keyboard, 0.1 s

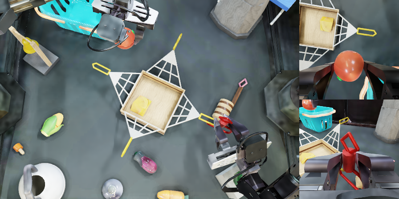R 187 710 155, -32 23 92, 94 1 33, 18. L -63 665 372, -12 96 -24, -95 -4 31, 49. Camera 848, 0 96 29, 100 0 0

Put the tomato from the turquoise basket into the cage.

R> x18 L> d9 f8 s9 e1 x42
